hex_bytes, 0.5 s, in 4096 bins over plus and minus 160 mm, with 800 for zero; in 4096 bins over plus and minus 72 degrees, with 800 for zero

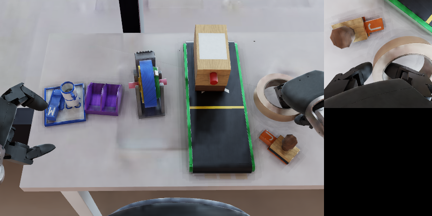R 274 647 368, 15 98 10, -52 0 85, 17, tips -11 65 125, -11 91 124, -47 34 57. L -192 528 277, 73 61 32, -25 -20 95, 59, tips 30 42 121, 32 111 127, 51 33 44. Camera 694, 0 86 51, 100 0 0

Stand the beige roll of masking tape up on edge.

B297813C1866B627DDFFF800800800800800800800800800800800800800800800535800800800800800800800800800
